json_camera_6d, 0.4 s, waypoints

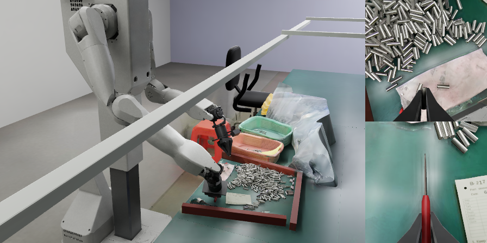R 150 329 1602, 14 59 79, 96 10 -24, 10. L 233 161 1818, 32 94 -7, -75 21 -63, 6. Base. Camera 873, 0 -94 -34
{"right": {"position": [0.150, 0.329, 1.602], "rotation": [0.224, -0.799, 0.559, 0.965, 0.100, -0.244], "gripper": 0.010}, "left": {"position": [0.233, 0.161, 1.818], "rotation": [0.583, -0.258, -0.771, -0.746, 0.207, -0.633], "gripper": 0.006}, "base": [0.000, 0.000, 0.000]}

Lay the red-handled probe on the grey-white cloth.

{"right": {"position": [0.157, 0.327, 1.603], "rotation": [0.227, -0.793, 0.565, 0.960, 0.086, -0.265], "gripper": 0.000}, "left": {"position": [0.244, 0.149, 1.830], "rotation": [0.606, -0.234, -0.760, -0.737, 0.195, -0.647], "gripper": 0.000}, "base": [0.000, 0.000, 0.000]}
